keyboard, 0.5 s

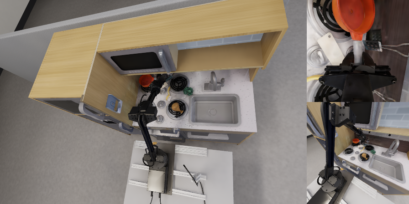R -237 844 504, -20 76 62, 0 -64 77, 17. Camera 922, -29 88 37, 95 31 0

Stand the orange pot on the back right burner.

> r1 x17
